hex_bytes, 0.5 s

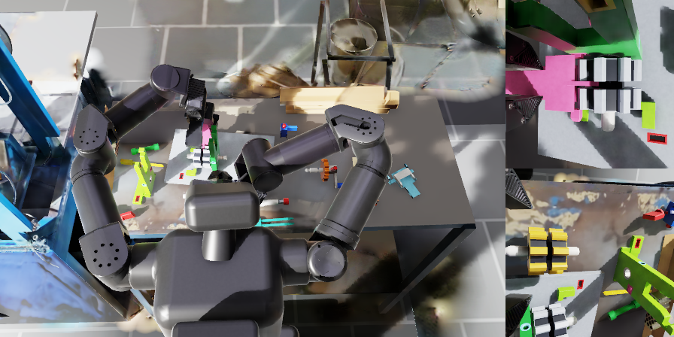R -138 1184 624, -47 80 38, 9 -38 92, 94. L -158 1182 876, 2 96 27, -100 0 9, 30. Camera 1276, 0 85 52, 100 0 0

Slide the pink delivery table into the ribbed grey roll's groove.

80080080080080080014B8378007E9800800800D97
